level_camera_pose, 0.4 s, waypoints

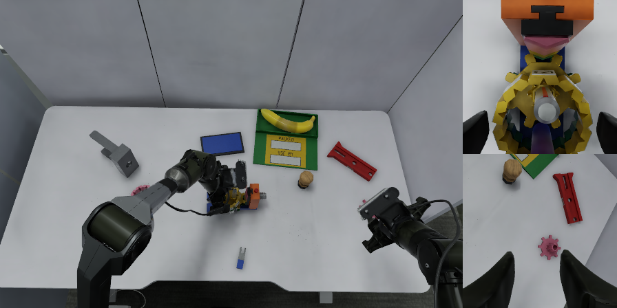R 333 693 219, -1 81 58, 75 -38 54, 36. L 0 894 327, 27 96 -1, 4 -2 -100, 89. Camera 952, 2 89 46, 100 -2 0
R583673305499581558575462554036 L500724332527596499504498400089

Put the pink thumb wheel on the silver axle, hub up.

R596696320506590542598487515040 L499720332527596500504498400090
